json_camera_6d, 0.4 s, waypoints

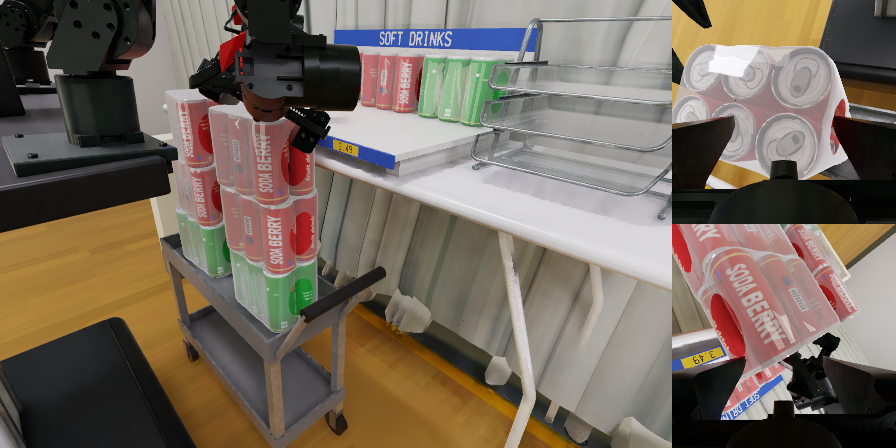R -103 -157 532, -21 -6 98, -86 -46 -21, 86. L -156 -212 648, -2 97 -26, -81 13 57, 86. Camera 205, 2 -89 -45
{"right": {"position": [-0.103, -0.157, 0.532], "rotation": [-0.462, 0.886, -0.045, -0.862, -0.461, -0.209], "gripper": 0.086}, "left": {"position": [-0.156, -0.212, 0.648], "rotation": [-0.589, -0.221, -0.777, -0.808, 0.133, 0.574], "gripper": 0.086}}

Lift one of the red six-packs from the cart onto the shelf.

{"right": {"position": [-0.109, -0.165, 0.534], "rotation": [-0.475, 0.880, -0.013, -0.848, -0.461, -0.262], "gripper": 0.086}, "left": {"position": [-0.139, -0.220, 0.624], "rotation": [-0.609, -0.291, -0.737, -0.792, 0.266, 0.550], "gripper": 0.086}}
